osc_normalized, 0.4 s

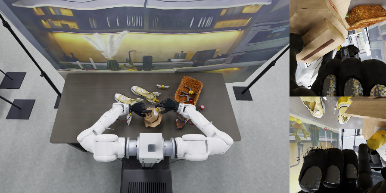R 359 -91 166, -30 72 -63, -66 -63 -41, 40, tips -6 -131 205, 0 -176 198, 2 -128 109, 15 -127 98, 24 -125 89. L 334 -1 155, -30 -63 -72, 41 -77 50, 40, tips -21 133 195, -12 179 190, -18 123 105, -6 123 92, 0 126 80. Camera -151 42 1347, 47 -2 -88, 0 -100 2

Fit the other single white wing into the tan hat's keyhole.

[0.008, -0.012, 0.003, -0.001, -0.003, -0.002, 0.07, 0.000, 0.000, 0.000, 0.000, 0.000, 0.000, 0.000, 0.000, 0.000, 0.000, 0.000, 0.000, 0.000, 0.000, 0.000, -0.082, -0.069, -0.045, 0.331, -0.049, -0.061, 1.00, 0.000, 0.000, 0.000, 0.000, 0.000, 0.000, 0.000, 0.000, 0.000, 0.000, 0.000, 0.000, 0.000, 0.000, 0.000]
